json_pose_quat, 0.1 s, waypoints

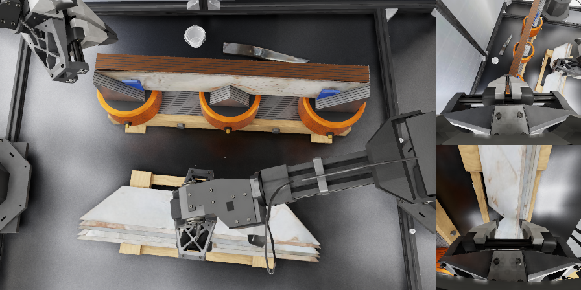R -71 23 49, -3 3 -100, -99 10 3, 55. L 197 149 265, 24 -62 -75, -96 -27 -8, 0. Camera -129 -23 805, 26 1 -97, -1 -100 -1
{"right": {"position": [-0.071, 0.023, 0.049], "rotation": [0.001, 0.670, -0.742, -0.022], "gripper": 0.055}, "left": {"position": [0.197, 0.149, 0.265], "rotation": [0.181, 0.736, -0.578, 0.303], "gripper": 0.000}}

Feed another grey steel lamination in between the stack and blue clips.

{"right": {"position": [-0.071, 0.020, 0.036], "rotation": [0.006, 0.672, -0.741, -0.011], "gripper": 0.056}, "left": {"rotation": [0.179, 0.740, -0.573, 0.303]}}
